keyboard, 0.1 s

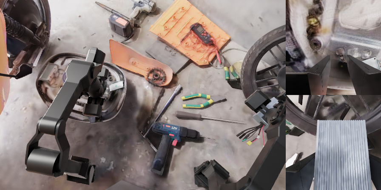R 441 670 174, 41 84 36, 66 0 -75, 60. L -173 741 259, 0 100 1, 12 -1 99, 24. Camera 853, -1 94 34, 100 1 0

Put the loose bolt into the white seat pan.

R> x40 L> a1 r5 s3 e3
